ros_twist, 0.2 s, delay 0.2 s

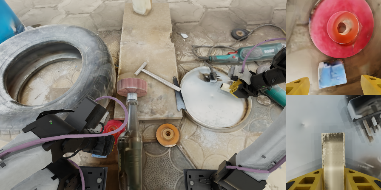R 354 -372 34, 17 44 -88, 93 -37 0, 22. L 115 159 71, 14 -9 -99, -19 -98 6, 61. Camera 2 -1 625, 48 2 -88, 2 -100 -1

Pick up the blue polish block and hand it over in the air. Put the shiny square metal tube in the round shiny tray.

right_twist: {linear: {x: 0.001, y: 0.002, z: 0.000}, angular: {x: 0.00, y: 0.00, z: 0.00}}
right_gripper: {position: 0.035}
left_twist: {linear: {x: -0.005, y: 0.002, z: -0.005}, angular: {x: 0.02, y: 0.01, z: -0.02}}
left_gripper: {position: 0.063}
